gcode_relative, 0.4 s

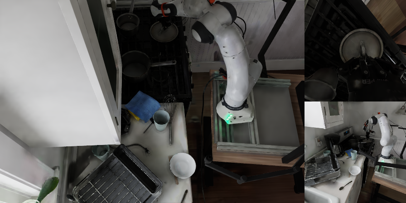R 418 -533 85, 0 -1 -100, -75 66 0, 12. Camera 399 749 1418, 4 -47 -88, -100 -7 0

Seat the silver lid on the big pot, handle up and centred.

G91 G1 X31.8 Y64.3 Z57.2 A-1.0 B1.3 C-6.4 S0.3
